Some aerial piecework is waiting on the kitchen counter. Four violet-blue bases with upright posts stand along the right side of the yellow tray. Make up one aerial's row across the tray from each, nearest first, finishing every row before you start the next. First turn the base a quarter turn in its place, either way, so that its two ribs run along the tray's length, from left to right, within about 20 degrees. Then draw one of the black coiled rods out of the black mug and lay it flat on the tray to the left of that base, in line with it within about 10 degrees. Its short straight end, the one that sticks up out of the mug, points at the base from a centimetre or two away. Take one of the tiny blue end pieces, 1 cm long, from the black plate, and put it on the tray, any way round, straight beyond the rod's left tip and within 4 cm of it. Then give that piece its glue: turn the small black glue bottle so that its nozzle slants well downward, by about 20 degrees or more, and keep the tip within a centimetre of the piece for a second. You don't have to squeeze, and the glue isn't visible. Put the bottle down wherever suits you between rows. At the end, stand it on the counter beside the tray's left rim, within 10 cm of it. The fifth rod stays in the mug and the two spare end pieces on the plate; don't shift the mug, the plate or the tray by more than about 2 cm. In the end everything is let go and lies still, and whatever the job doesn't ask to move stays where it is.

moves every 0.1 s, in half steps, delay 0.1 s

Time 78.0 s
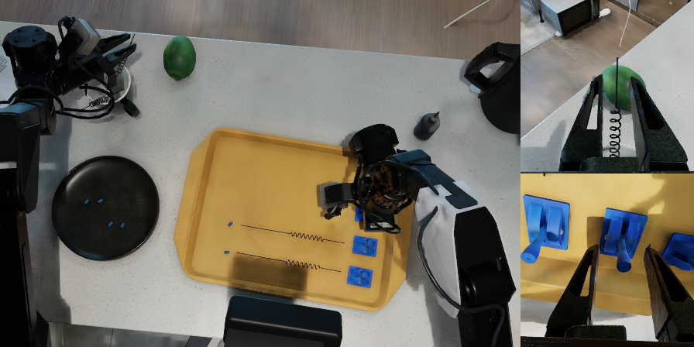C575 R558774304500600500499500600033 L452744375574530560563500422019

L505502503500500502482
L502500502500500502493
hold
L504502499
hold
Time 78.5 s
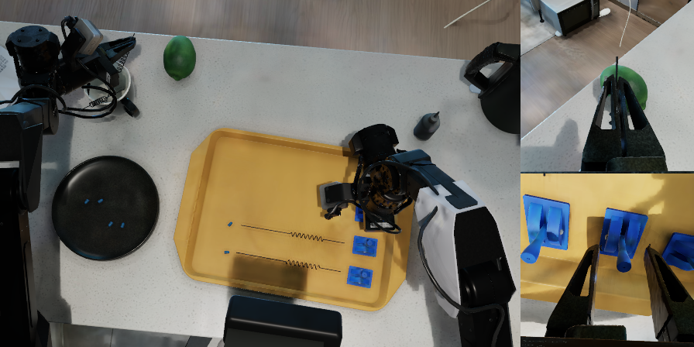C575 R558774304500600500499500600033 L453744375574530561563501423001

hold
hold
L505492503
L509482506
L519462513
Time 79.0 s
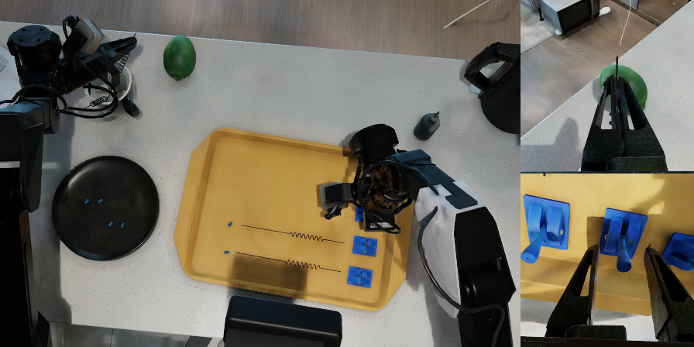C575 R558774304500600500499500600033 L453744376573531560564500423001

L524446518
L530428523
L531416525
L527408524
L524406520
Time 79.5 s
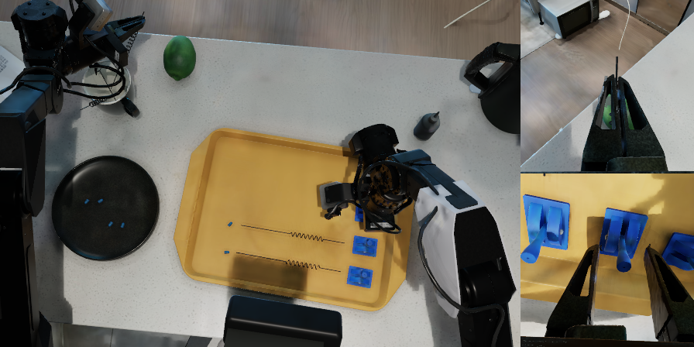C575 R558774304500600500499500600033 L460729380574531560563501422001

L515424516
L512442510
L505470505
L501488504
hold
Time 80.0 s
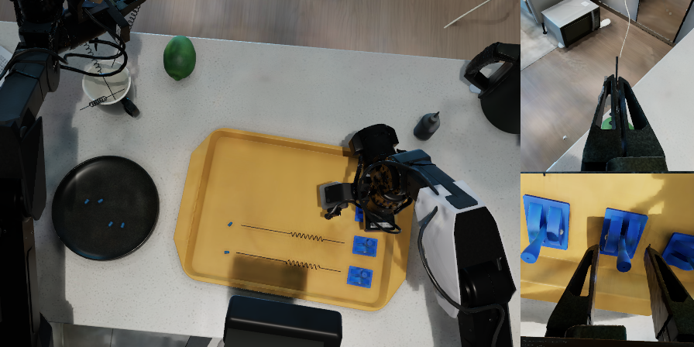C575 R558774304500600500499500600033 L463717382574530560563502422001

hold
hold
hold
R500482500501502504500 L521506480499504504500
R502466502501506508500 L542514460498510513500
R510452512510512523500 L575524430497518519500
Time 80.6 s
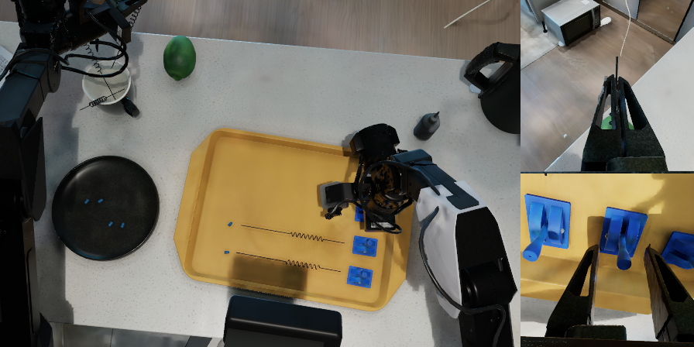C575 R558771304498600501500499600033 L466719380574534559561504421001

R518448519516518534500 L593524415496520521500
R538462532520528547500 L605534404494522523500
R546476541524532557500 L607540402496522523500
R565498547525534559526 L606546400496522523500
R572514550523534559526 L606550400496520521500
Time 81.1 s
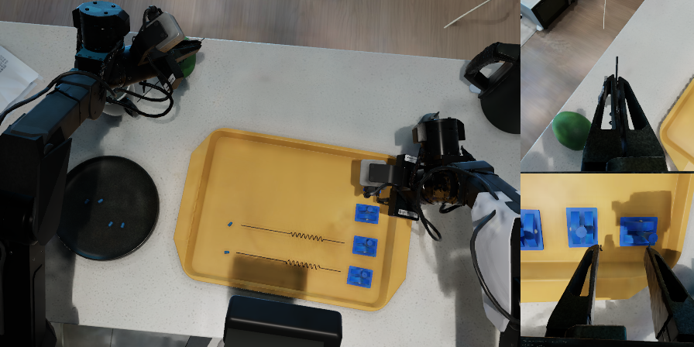C575 R564762314456587525524485596045 L489728359573551546546514412001

R581526557520534557515 L604552400496520521500
R584534560521534559500 L604558400496522523500
R584538562523534559500 L603560403496522523500
R584540562522532557500 L601562405496522523500
R574538554521528551500 L601572403494524523500
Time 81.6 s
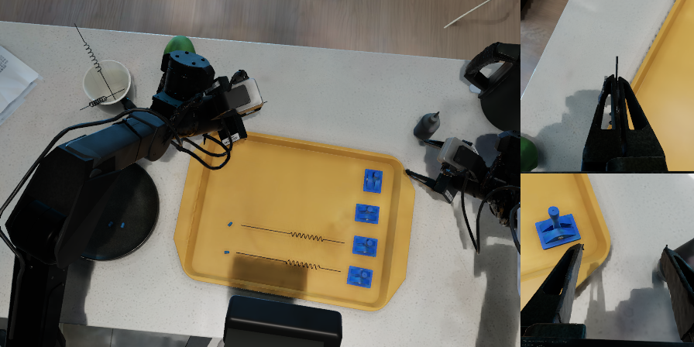C575 R583765330430545556559490580059 L513741337567566534528520406001

R566536549520524547500 L599574403494524523500
R545526535518516533500 L597576408494524525500
R532520523514512522500 L598576410495526527500
R514512510506506511500 L591582417495528531500
R505504505 L585588420496530533500
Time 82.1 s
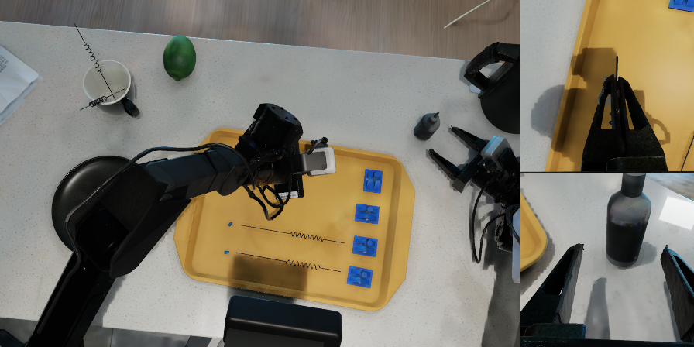C575 R593771338431518570571501570059 L535760315554582518504519402001

R498500502 L567580440497524527500
L551572454496520523500
L528548477498512514500
L515528495501506504500
L504512499
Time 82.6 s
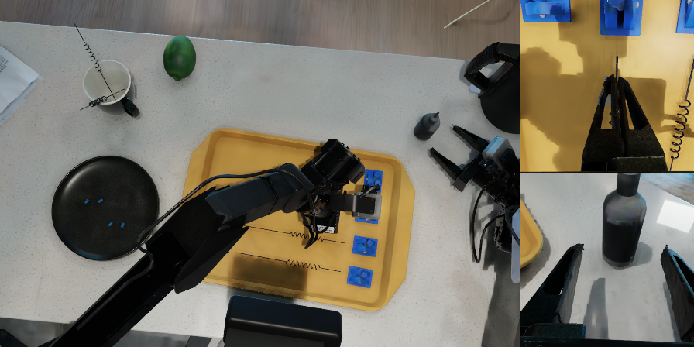C575 R593771338431518570571500570059 L545776304540591509486516402001

hold
hold
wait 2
L496506503500500500509
L495512505
L495518505
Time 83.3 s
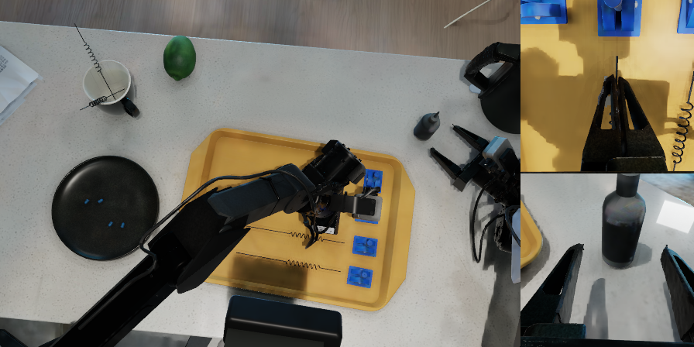C575 R593771338431518570571500570059 L546776306541591510486517402002

L494520503
L496520499
L497516496
L500508498500500500514
L500504498500500500512
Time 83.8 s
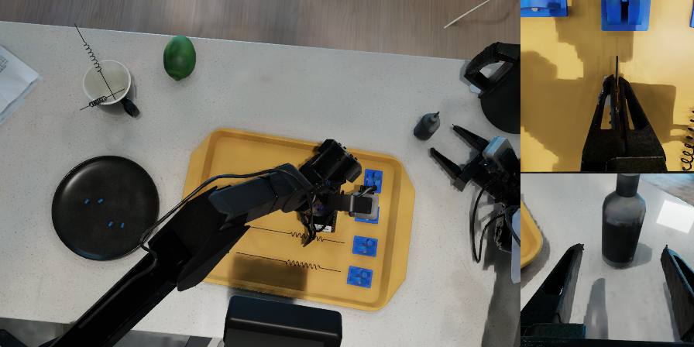C575 R593770338431518570571500570059 L545779306541591510486517402007

L499504496498500500506
L500502498
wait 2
L496488499
L491476497
L487454496500500500521
L489436496502500500521
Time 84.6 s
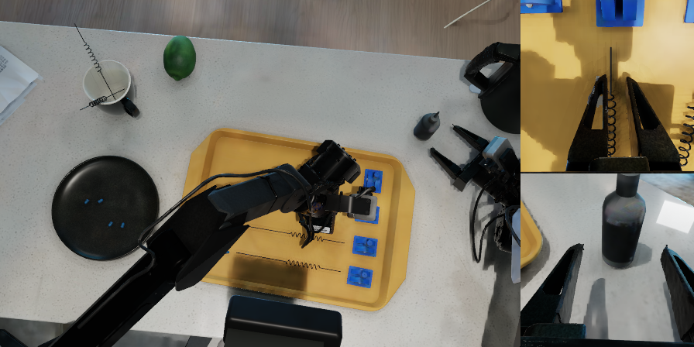C575 R593770338431518570571500570059 L543776305540591509485516402022

L492440499502500500512
L495452497
L497474496
L499490496
hold
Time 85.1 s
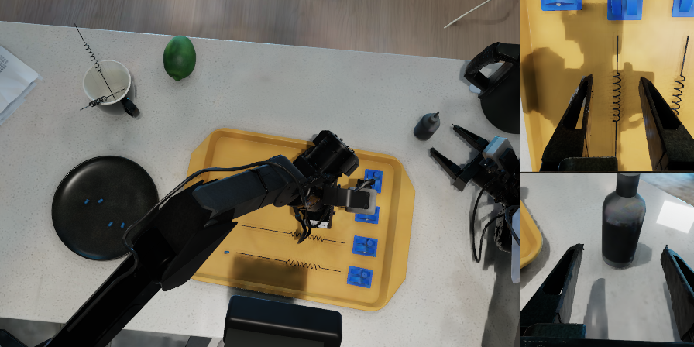C575 R593770338431518570571500570059 L542767306541591510486517402033

hold
hold
hold
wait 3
L470502503498494500500
L440504506496488503500
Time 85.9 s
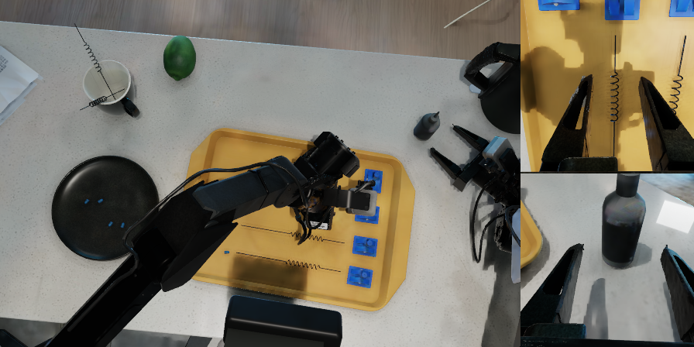C575 R593770338431518570571500570059 L541767304540591509486516402033

L398502508495480505500
L374498512495474505500
L357500507491474508500
L353502508492474510500
L353504508494472509489
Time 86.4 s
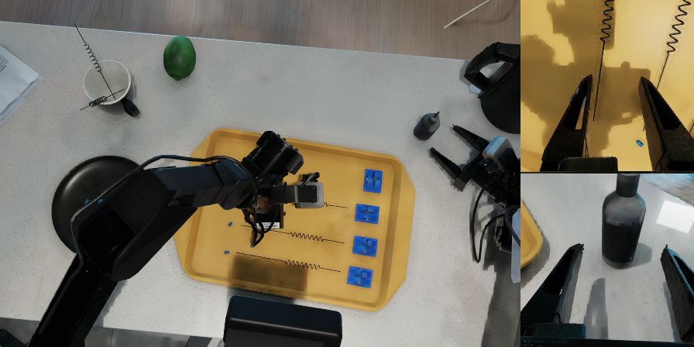C575 R593770338431518570571500570059 L512769306532594511505510401033

L353502506493472507489
L353502506491472508493
L351502508493472507500
L353502510493472507500
L353502508493472507500
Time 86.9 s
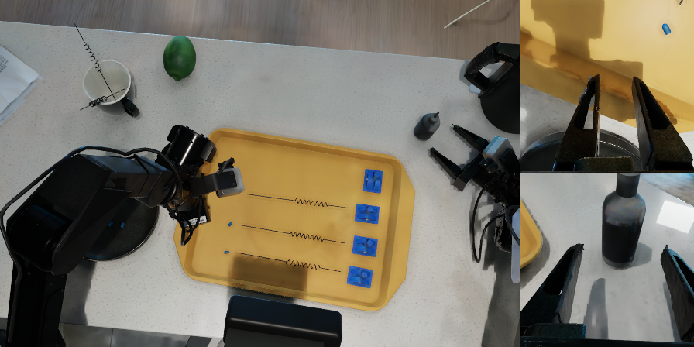C575 R593770338431518570571500570059 L476770307523597511527504404023

L355502507493470507500
L353504506494470509500
L361504506493474507500
L369502507493474507500
L399502506495478505500
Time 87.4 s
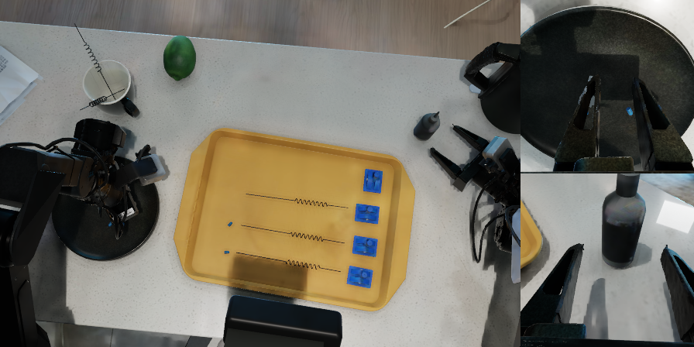C575 R593770338431518570571500570059 L442772309514599508548501412023

L426500507499484504500
L465500506500494502500
L489498504
L499498504
hold
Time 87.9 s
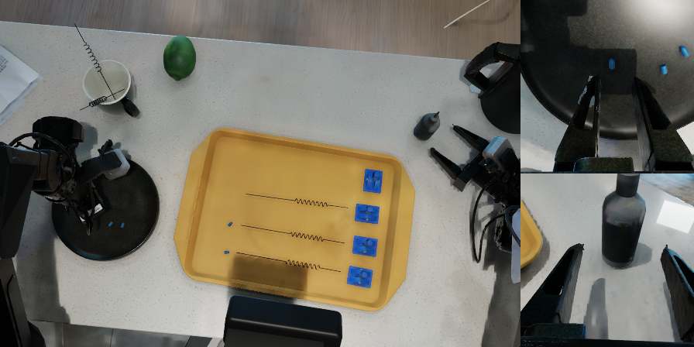C575 R593770338431518570571500570059 L433772309511599508554501416023

hold
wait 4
R492502510 L500510500500496500492
R481504518 L498522498500494500492
R468506528500500500491 L498532498500494500500
R459512532498498502491 L497538494498494498500
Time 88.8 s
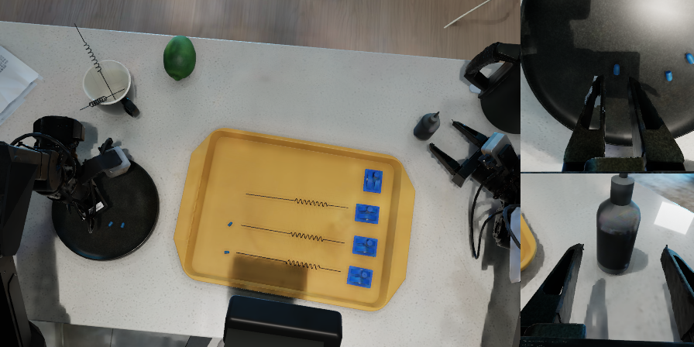C575 R591770342431517571572499570056 L433774310511599510555502417016

R461512531498498502494 L497534494
R466510528 L497530494
R477506518 L499520496
R482504511 L499512496
R491504506500500500471 L500506498500498500485
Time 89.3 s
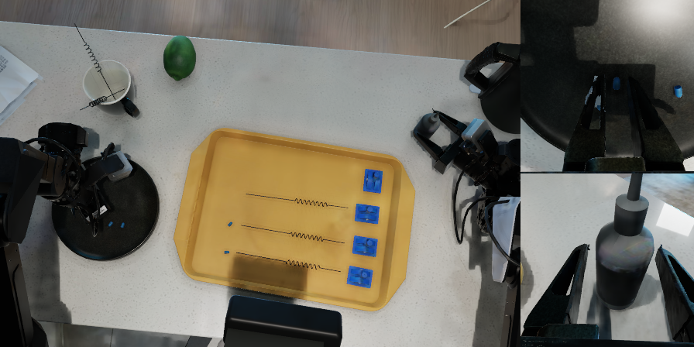C575 R585772348431517570571499570051 L433780310512599509556501417016

R494504501500500500471 L500506498498498500485
R498504498498500500484 L499506494
R498504498498500500489 L499506494
R498502500498500500489 L499506494
R498502500498500500489 L499506494
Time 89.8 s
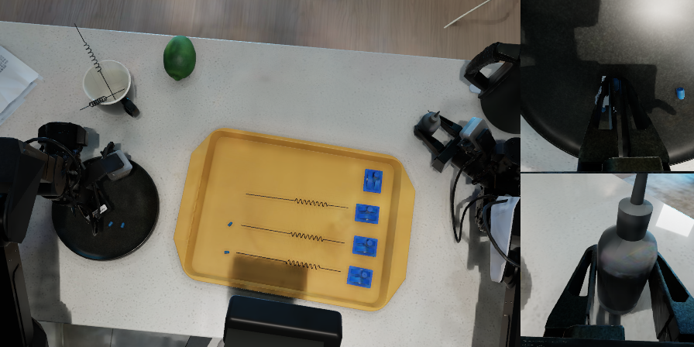C575 R585772348431517570571499570034 L433780310512599510557502418004

L499504496
R498502498 L499504496
R498490498 L499494496
R498476500 L500482498
R498472498 L500466498
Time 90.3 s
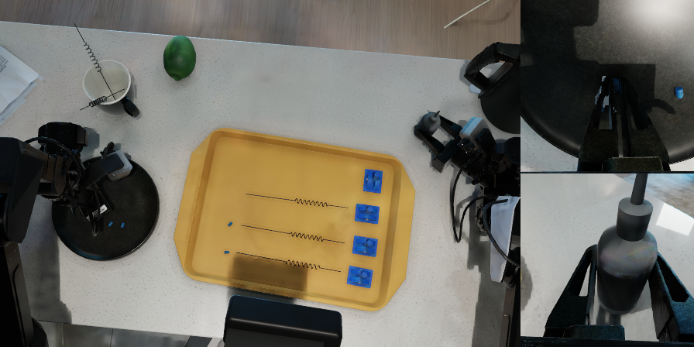C575 R584772347431518570571501570034 L432780309512599507557499418004

R500466502 L499456504504502501497
R501472504 L500456512506502501497
R500484502 L500464510
R500494500 L499478508
R500496500 L499488508
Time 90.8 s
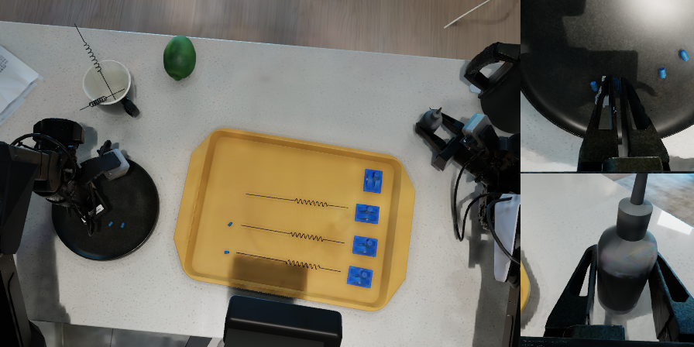C575 R584768347431518570571501570034 L433773309512599507557499418004

R500494502 L499492506
R500494502 L499494504
R500494500 L499494504
R500496500 L499492506
R500496502 L499494504
L498496502
L500498502
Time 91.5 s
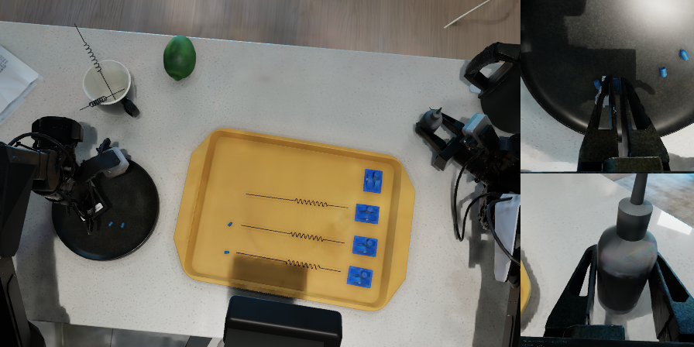C575 R584767348431518570571501570034 L433772309512599508557500418004

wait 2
L529500501500498500497
L556500504498496502497
L594496506496498503497
L615494508497496505497
L631494507497498505497
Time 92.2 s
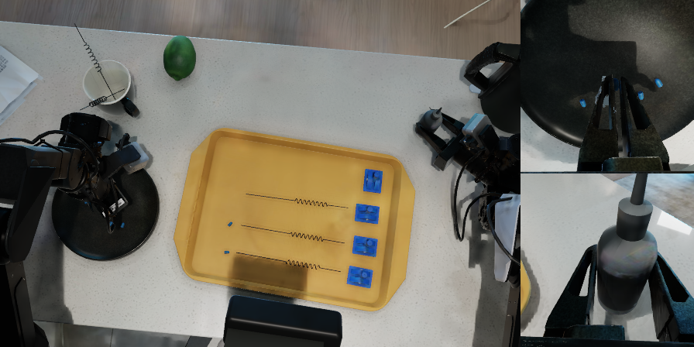C575 R584767348431518570571501570034 L447770311508599508562501422004

L637494506494498503497
L639494508494498503497
L640496510497496505497
L636510509497496505497
L631522507495496505497
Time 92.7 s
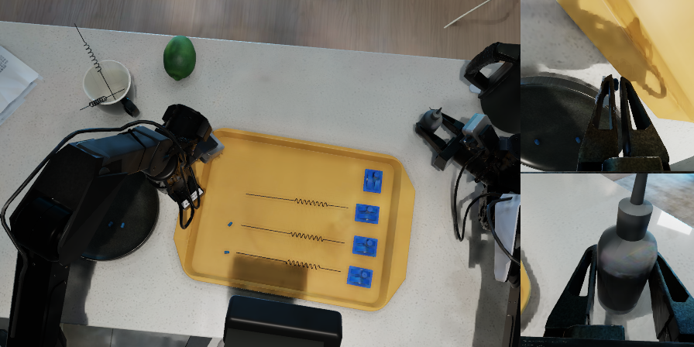C575 R584767348431518570571501570034 L479769313504600505568501426004

L604540504493496505497
L582550504495496505497
L545550502
L522544500
L506530497
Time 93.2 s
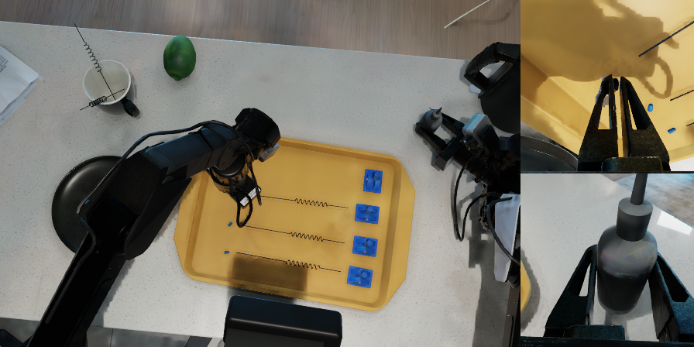C575 R584767348431518570571501570034 L496779313501600500570500428004

L502516500
L500508500500498500514
L500504500500498500513
L500504500500500500509
hold
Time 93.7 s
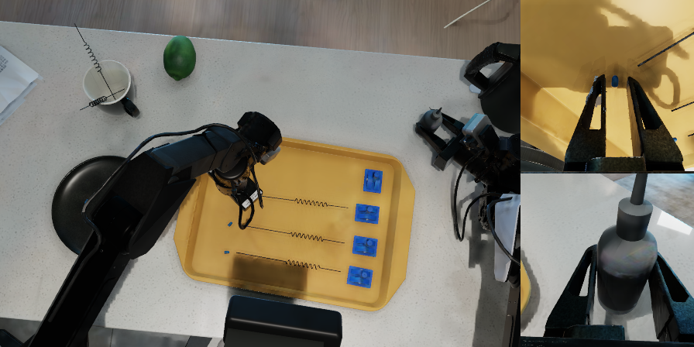C575 R584767348431518570571501570034 L496780314501600501570500429016

hold
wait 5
R476492488485502505490 L497482505502498500500
R451486476467506510490 L494464509504496497500
R410468461450508515490 L484450533510492490500
R386458453438510519490 L475440555516490485500
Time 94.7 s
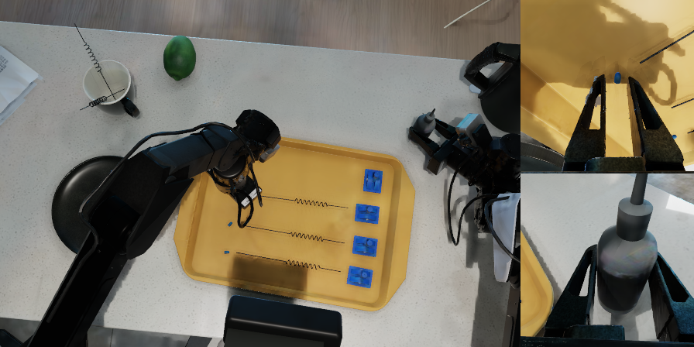C575 R577767344434529569575520564034 L495776316503600504572500430016

R368454444433510522490 L458456585521484480512
R363460439431510522490 L451472600524482477512
R361468435429510523490 L443490603523482480507
R359470436429510521490 L446502597519486482500
R359476438430510520490 L460504572514490487500
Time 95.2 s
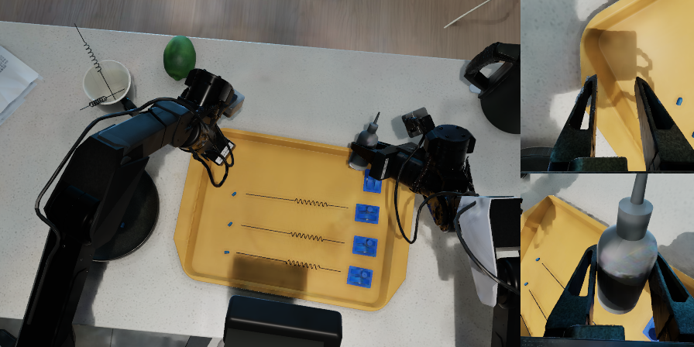C575 R545761328433556549572565524034 L485769339520595524580499440027

R359478439433510522490 L471504554511492492500
R364484441433510522490 L488500526505496495500
R366492440430510520490 L500498510
R373498445430512520490
R378508444429510523490
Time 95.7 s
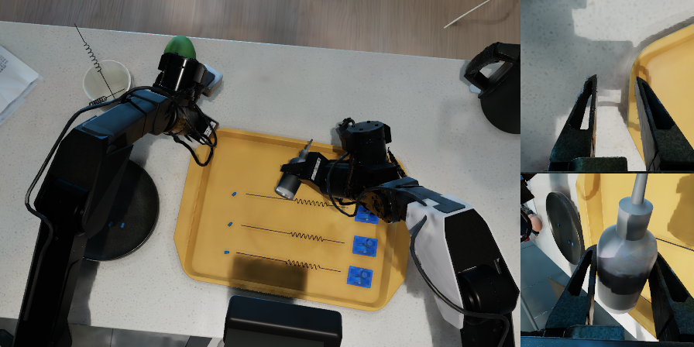C575 R513758314426564519556576467034 L481770346522593529582499443027

R385516445435510522490
R385522449442508518490
R396534451460504513490
R407544457475502508490
R440548470489500504490
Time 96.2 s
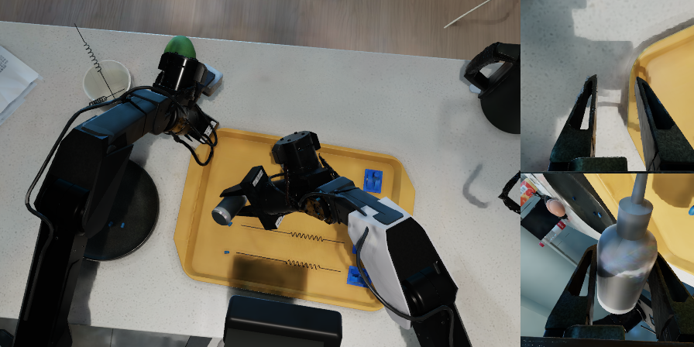C575 R488765302418557498542559432034 L481770346522593529582498443027

R463544484
R485532497
R495514505
R499500506
R501496506
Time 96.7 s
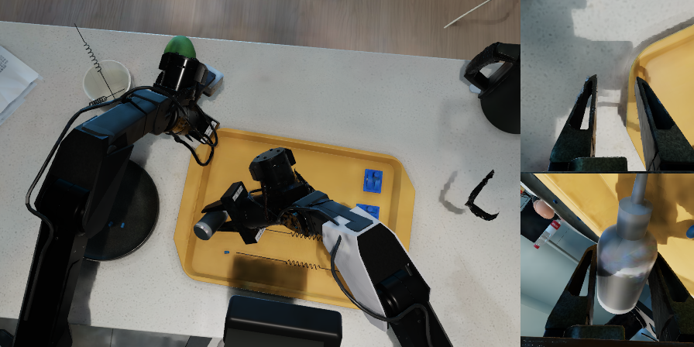C575 R483772299417556496543558431034 L481770346522593529582498443027

R501498504
R501498504
R501496504
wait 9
R507486503508498497490
R511472504513498496490
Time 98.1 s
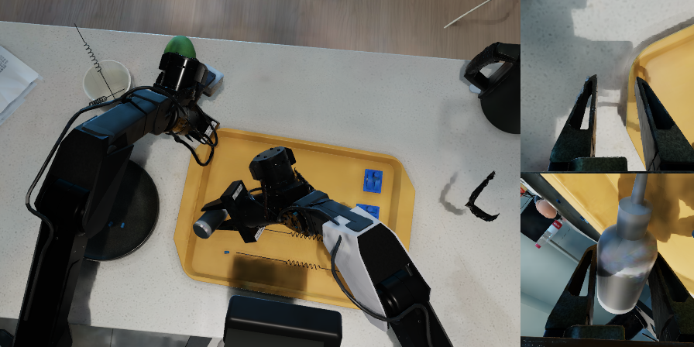C575 R483772300418557497543559432034 L481770346522593529582498443027

R531456517531494492490
R552452527547490488490
R580456539556490484490
R604464549562490481490
R623476555560492481490
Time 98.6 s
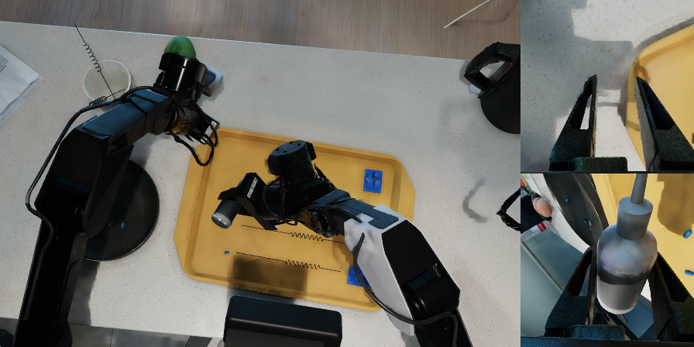C575 R497761307424563516556576467034 L481770346522593529582498443027

R630480556558492482490
R634488560554492482490
R634490560550492485490
R634494560549494487490
R636498559548494485490
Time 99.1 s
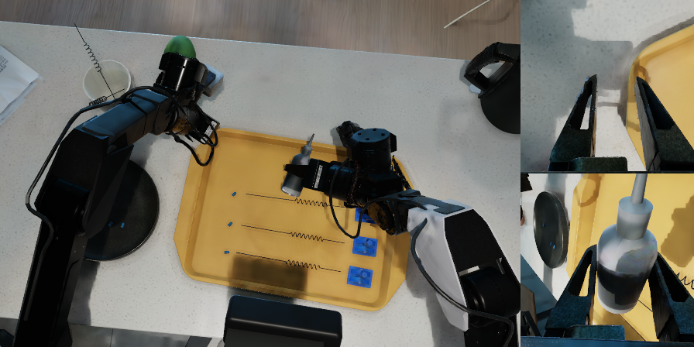C575 R528757322430559540568573512034 L481770346522593529582498443027

R638502559550494485490
R636504559550494485490
R636510559552494485490
R636516557554492484490
R632526556556492482490
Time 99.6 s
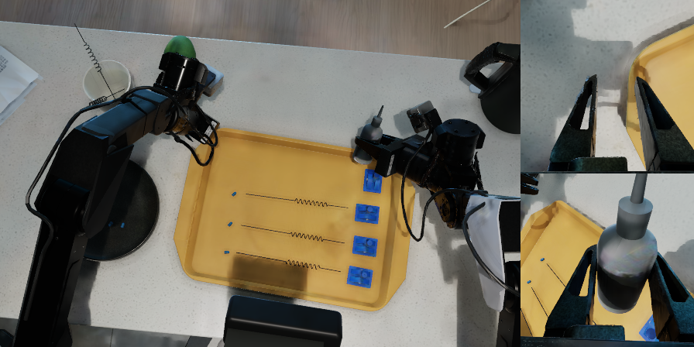C575 R559756336432544558573548549034 L481770346522593529582498443027

R630528556562492481490
R608536546562492481490
R594546536558492482490
R561556522542492486490
R541560515531496491490
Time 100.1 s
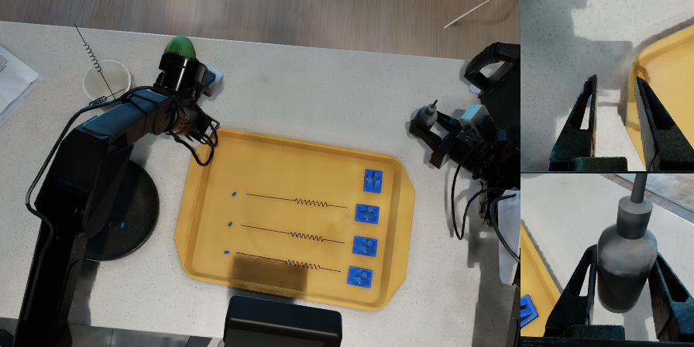C575 R583763347431521569572507569034 L481770346522593529582498443027

R519554505515498495490
R506548501506498497490
R500526500
R502516500
R500510500500500500527
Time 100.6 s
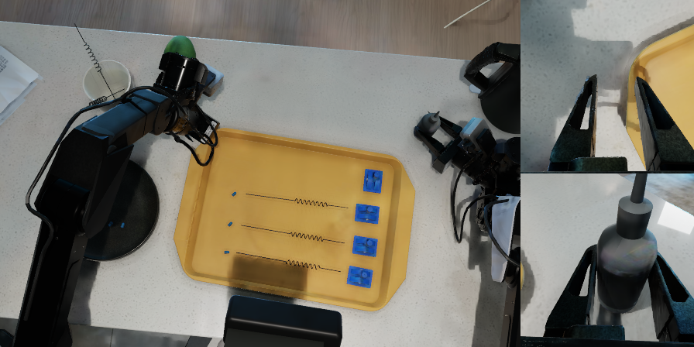C575 R585772347431518570571500570034 L481770346522593529582498443027

R500506500502500500527
R500506498500500500518
R502508498
R502508498
R500508498
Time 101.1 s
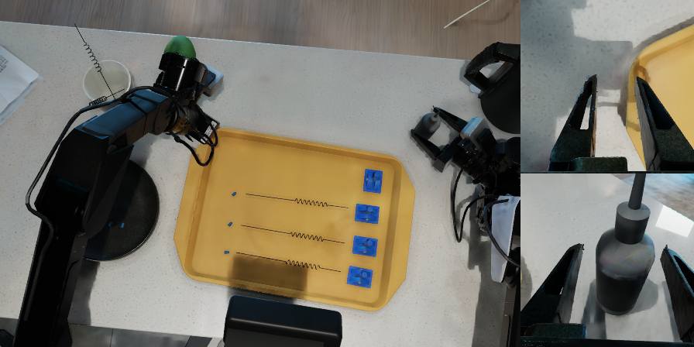C575 R585771348431517570571499570059 L481770346522593529582498443027

R500508498
R500504498
hold
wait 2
R514496487
R526494473498502498500
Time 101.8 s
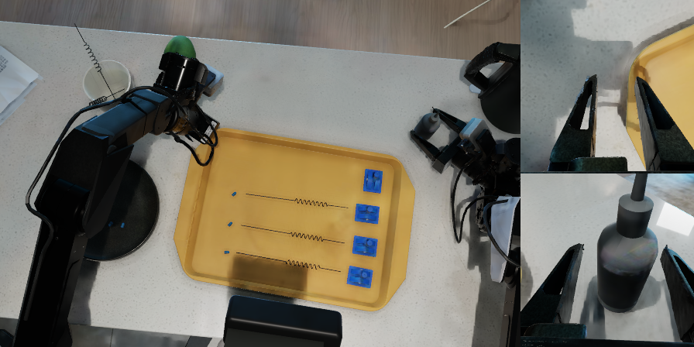C575 R585772347430517570571500571059 L481770346522593529582498443027

R535492459487514496500
R537482455479522494500
R512476455466530490500
R492476457455538488500
R462474456449542489475
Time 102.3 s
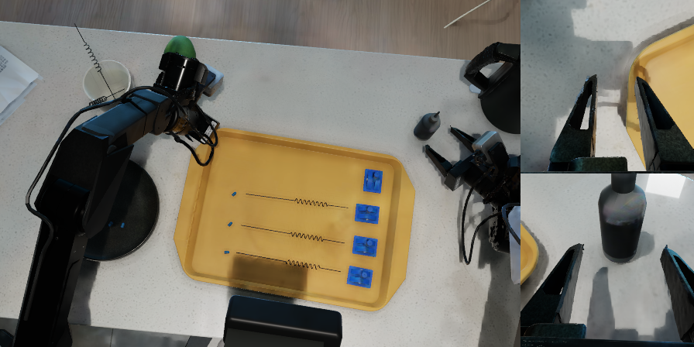C575 R593771337450540577586509551059 L481770346522593529582498443027

R434472459447540489475
R418472460447540489486
R413468465449540489500
R407468468449538489500
R406468472449538487500
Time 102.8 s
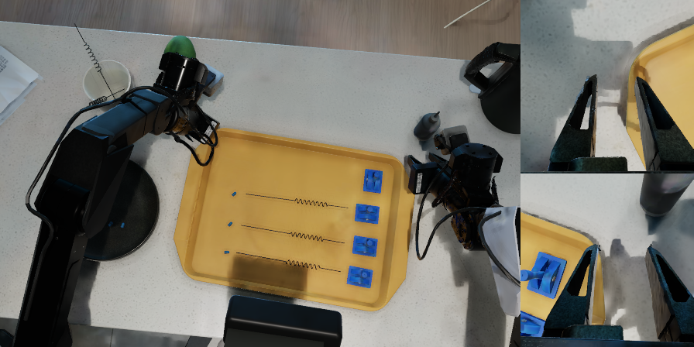C575 R578768326487579560599513504035 L481770346522593529582498443027

R410470475455536488500
R419472478459532489500
R440482484470522493500
R457494489477514494500
R481498495489508496500
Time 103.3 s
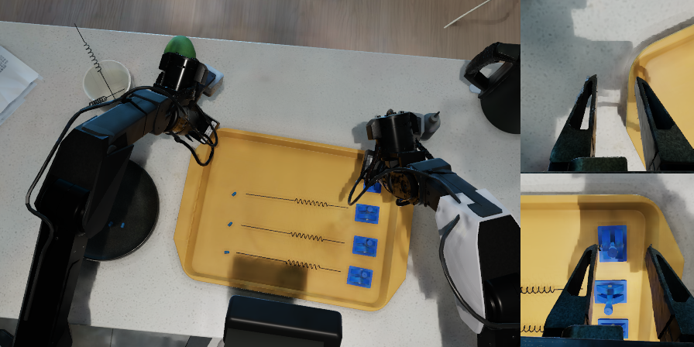C575 R562762320508595531597501475035 L481770346522593529582498443027

R490500502
R496500499
hold
hold
hold
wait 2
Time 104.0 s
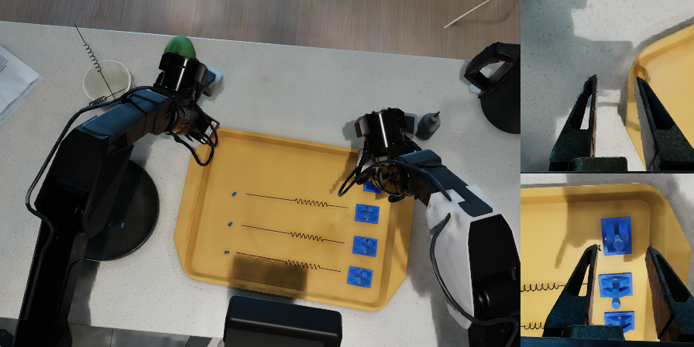C575 R561763320509595530597499474035 L481770346522593529582498443027

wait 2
R500512500500500500491
R502526500498500500491
R502538498498498500495
R504548497
R503546495
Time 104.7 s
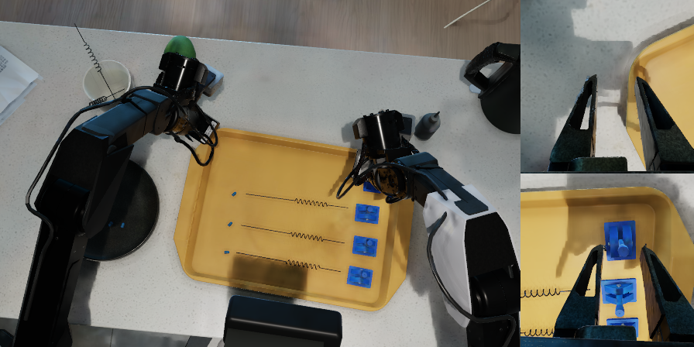C575 R561767321508595531597500474027 L481770346522593529582498443027

R506540497
R506528499
R506520499
R506512499498500500473
R506506499498500500473
